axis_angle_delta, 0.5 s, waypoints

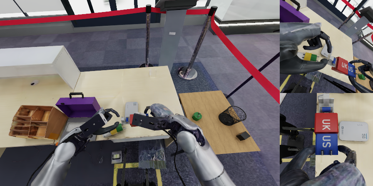R 411 -54 161, 0 48 -88, 100 3 2, 43, tips 72 91 130, 62 147 132, 38 110 68, 21 117 74, -1 120 70. L 404 76 189, 3 -91 -42, -100 -3 -2, 21, tips 54 -111 130, 42 -141 135, 17 -116 74, -1 -125 83, -22 -128 77. Camera 227 -33 638, 58 1 -82, -3 -100 -3

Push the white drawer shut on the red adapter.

right position: 0.0 0.0 0.0; gripper: 3.0; thumb: 0.0 -0.1 0.0; index: 0.0 -0.1 0.0
left position: 0.1 -1.5 -2.3; rotation: 0.01 0.94 0.34 0.4; gripper: 0.9; thumb: 0.0 -0.7 -0.4; index: -0.1 0.4 -0.2; middle: 0.0 0.0 0.0
